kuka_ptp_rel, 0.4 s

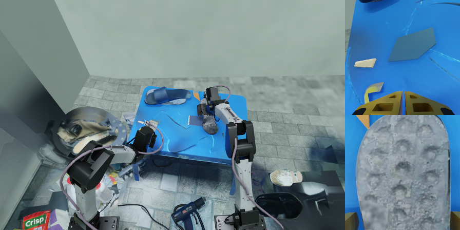R joints 8 139 111 -30 3 4, 586 -232 21, 53 4 -85, 6 -100 0, 75. L joints -34 114 54 24 -24 3, 440 100 40, 84 -7 -54, -26 -92 -28, 1. Camera -109 -41 974, 57 1 -82, -1 -100 -2

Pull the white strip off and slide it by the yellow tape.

R: PTP_REL {A1 0.01, A2 -0.14, A3 -0.34, A4 0.25, A5 0.04, A6 0.05}
R: GRIP(61.7)
L: PTP_REL {A1 -0.09, A2 0.01, A3 0.12, A4 -0.16, A5 -0.08, A6 -0.06}
L: GRIP(0.0)
